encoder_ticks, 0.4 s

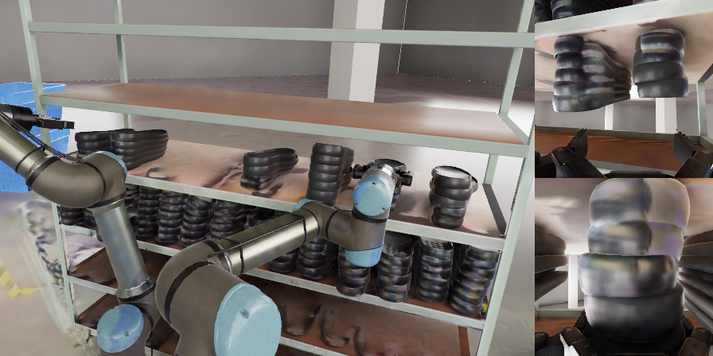R joints -57 -115 -66 -5 113 -2, 710 206 998, 55 83 -10, -84 55 1, 82. L joints 70 -103 -39 -193 33 160, -171 668 1048, 75 61 -24, -63 78 0, 87. Camera 162 -731 1319, 22 92 -32, 97 -22 3
1402,739,1293,1993,3335,2030,82,2846,872,1603,-150,2426,3864,87

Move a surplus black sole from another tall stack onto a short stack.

1389,778,1248,1996,3348,2028,88,2846,872,1603,-150,2426,3864,88
